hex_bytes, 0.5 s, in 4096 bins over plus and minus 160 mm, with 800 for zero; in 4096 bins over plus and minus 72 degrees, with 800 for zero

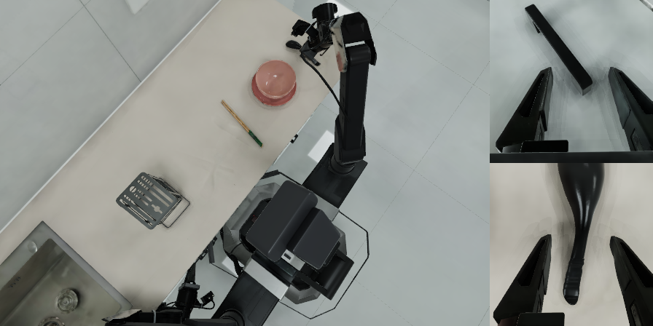R 237 957 639, -20 92 34, 60 -16 79, 45. L -205 1124 -188, 9 42 90, -40 84 -36, 47. Camera 995, 0 98 20, 100 0 0

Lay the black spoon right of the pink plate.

8198054D17FC8018028F48017EF5F97FF7FE8048DD
